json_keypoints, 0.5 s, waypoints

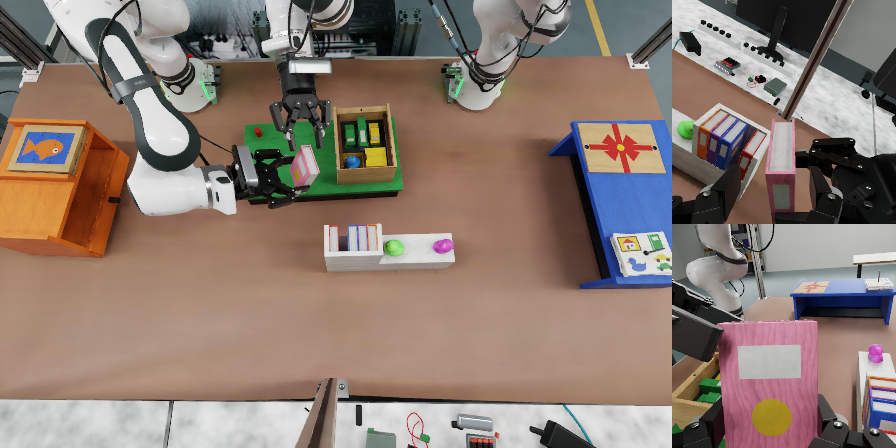R 483 -60 325, -33 87 -37, 94 32 -9, 71. L 444 -45 385, 86 11 -50, 32 -88 36, 60. Camera 853 32 1049, -32 -1 -95, 0 100 -1
{"right": {"points": [521.9, -164.5, 369.0, 439.6, -74.5, 328.9, 525.6, -45.7, 320.6]}, "left": {"points": [340.9, -59.1, 444.5, 457.1, -80.6, 399.2, 431.2, -10.4, 370.5]}}

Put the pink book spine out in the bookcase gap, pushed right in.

{"right": {"points": [522.1, -164.1, 368.6, 459.2, -67.8, 326.2, 507.0, -51.8, 321.7]}, "left": {"points": [352.1, -63.9, 436.9, 467.6, -86.7, 390.7, 442.0, -16.6, 361.4]}}
